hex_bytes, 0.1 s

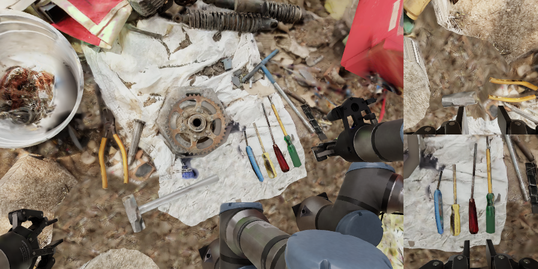R 440 656 49, 0 100 0, 94 0 34, 21. L -194 651 -136, 25 96 9, -27 -2 96, 42. Camera 899, 19 98 12, 98 -19 0

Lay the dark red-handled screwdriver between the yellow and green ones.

800800800800800800C0F800800800800800800850
